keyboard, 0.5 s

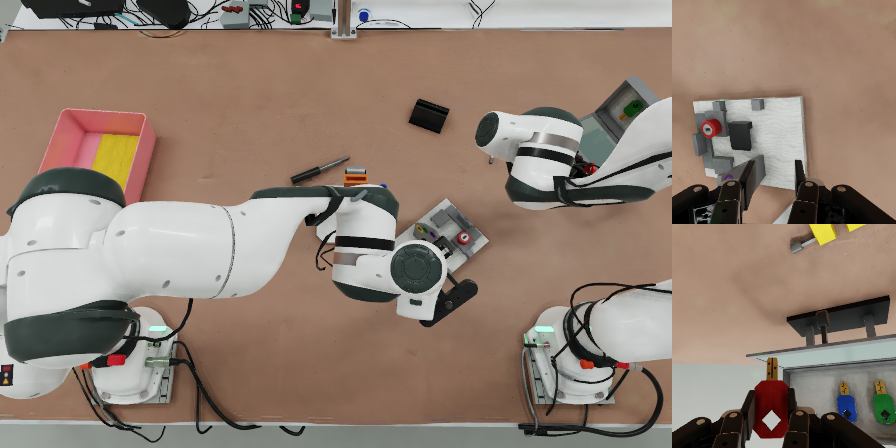R 593 845 455, 86 52 2, -4 3 100, 30. L 193 871 225, 24 94 24, -78 34 -53, 36. Camera 1036, 0 93 36, 100 0 0

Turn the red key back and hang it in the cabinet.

R> d59 r14 w23 q11 j1 x29 L> x1
